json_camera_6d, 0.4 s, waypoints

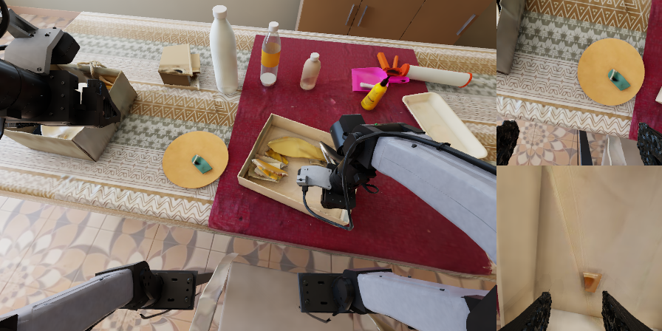R 213 88 531, 0 52 85, 25 -83 50, 44. L -273 -86 338, 2 2 100, 100 1 -2, 94. Camera 556, 0 -46 -89
{"right": {"position": [0.213, 0.088, 0.531], "rotation": [-0.968, -0.214, 0.130, 0.251, -0.828, 0.502], "gripper": 0.044}, "left": {"position": [-0.273, -0.086, 0.338], "rotation": [0.007, -1.000, 0.016, 1.000, 0.007, -0.021], "gripper": 0.094}}

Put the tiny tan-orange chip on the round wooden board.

{"right": {"position": [0.219, 0.098, 0.576], "rotation": [-0.950, -0.275, 0.150, 0.314, -0.830, 0.460], "gripper": 0.044}, "left": {"position": [-0.274, -0.086, 0.338], "rotation": [0.007, -1.000, 0.015, 1.000, 0.007, -0.021], "gripper": 0.094}}
